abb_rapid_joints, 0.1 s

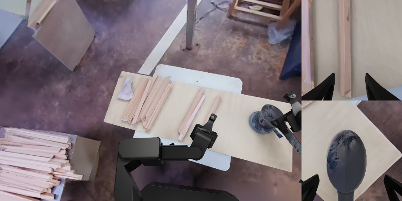R joints -91 56 90 -74 -92 17 72, 658 -354 162, 28 21 -94, 57 -82 -1, 99. L joints 73 -9 -85 95 69 60 -73, 587 -52 60, 33 -17 -93, -42 -91 1, 45. Torso joints 300. Base. Camera 425 56 952, 33 18 -93, 10 -98 -15
T_ROB_R: MoveAbsJ [-91.4,55.9,89.6,-73.6,-91.5,16.8,71.6], vmax, fine, tool0;
T_ROB_R: g_MoveTo 98.8;
T_ROB_L: MoveAbsJ [72.7,-9.3,-85.5,95.0,69.3,59.5,-73.2], vmax, fine, tool0;
T_ROB_L: g_MoveTo 45.5;
Set_torso [300.0];
Set_base [0.0,0.0,0.0];

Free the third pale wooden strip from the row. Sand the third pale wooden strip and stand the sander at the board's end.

T_ROB_R: MoveAbsJ [-94.0,58.4,88.9,-75.1,-93.0,17.0,74.8], vmax, fine, tool0;
T_ROB_R: g_MoveTo 99.5;
T_ROB_L: MoveAbsJ [75.2,-12.1,-85.4,102.1,69.3,64.2,-76.5], vmax, fine, tool0;
T_ROB_L: g_MoveTo 46.4;
